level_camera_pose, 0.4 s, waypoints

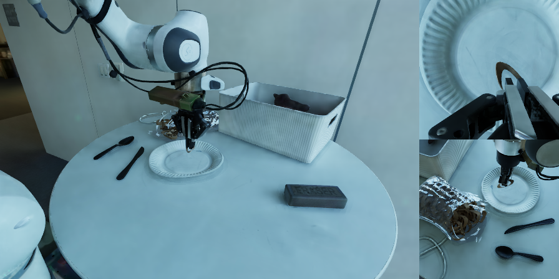R -51 304 586, -2 100 0, -82 -2 57, 10. Camera 354, 1 44 90, 100 -3 0
R487576397498600500418498557010

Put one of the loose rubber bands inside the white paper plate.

R489580395500600500417500556001
